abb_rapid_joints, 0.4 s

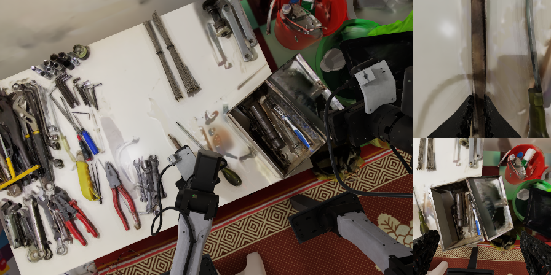R joints -13 78 99 -84 -7 -13, 279 -268 301, 47 2 -88, 3 -100 0, 94. L joints -36 95 52 -36 -9 -46, 267 66 18, 25 0 -97, 17 -98 4, 15. Camera 295 22 874, 6 -3 -100, -40 -92 0
T_ROB_R: MoveAbsJ [-12.5,77.6,99.2,-84.1,-6.6,-13.0], vmax, fine, tool0;
T_ROB_R: g_MoveTo 94.0;
T_ROB_L: MoveAbsJ [-36.0,94.8,52.4,-35.7,-8.5,-45.9], vmax, fine, tool0;
T_ROB_L: g_MoveTo 14.7;

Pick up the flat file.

T_ROB_L: MoveAbsJ [-36.0,94.9,52.3,-35.5,-8.5,-45.9], vmax, fine, tool0;
T_ROB_L: g_MoveTo 29.6;
